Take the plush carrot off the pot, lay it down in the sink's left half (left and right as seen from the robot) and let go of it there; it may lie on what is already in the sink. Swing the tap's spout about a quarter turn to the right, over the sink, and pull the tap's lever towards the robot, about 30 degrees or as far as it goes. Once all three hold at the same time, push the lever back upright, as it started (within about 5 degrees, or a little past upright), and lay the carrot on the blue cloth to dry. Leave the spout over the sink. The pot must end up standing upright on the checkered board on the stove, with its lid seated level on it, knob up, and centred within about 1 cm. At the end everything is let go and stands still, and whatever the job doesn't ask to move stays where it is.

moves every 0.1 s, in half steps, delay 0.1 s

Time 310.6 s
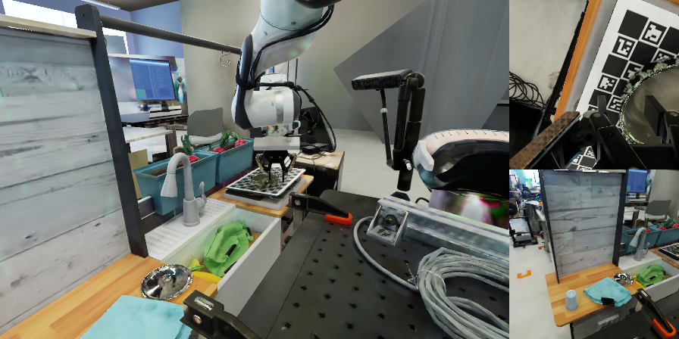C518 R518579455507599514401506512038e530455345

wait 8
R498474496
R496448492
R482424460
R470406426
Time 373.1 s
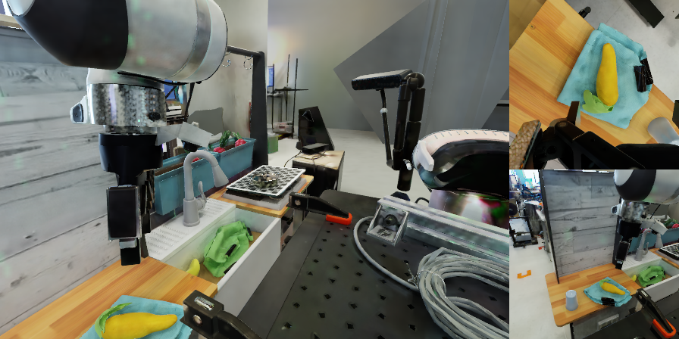C518 R458557324498599486527487405085e527402310

hold
hold
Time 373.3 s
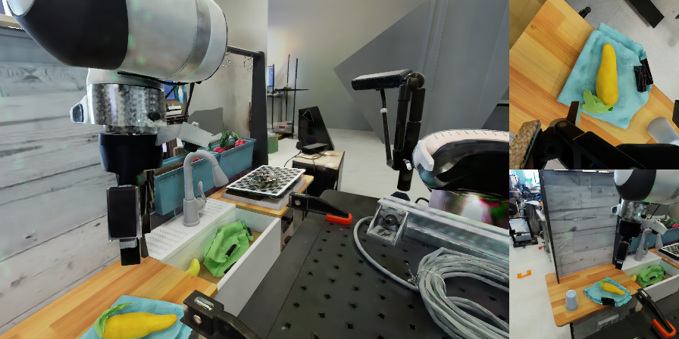C518 R458557324498599486527487405085e527402310

done
